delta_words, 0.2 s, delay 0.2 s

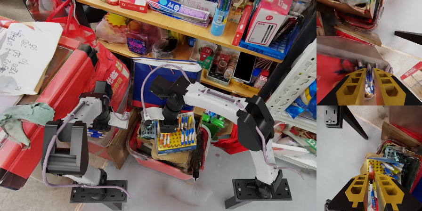R 14 857 374, -30 92 -24, -17 20 97, 11. L -220 913 415, -6 99 10, -8 9 -99, 13. Camera 959, 0 87 49, 100 0 0

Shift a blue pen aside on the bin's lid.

R left 1 down 5 near 3 tipnear 1 tipright 1 close 11 L right 2 down 1 near 2 tipaway 0 close 1
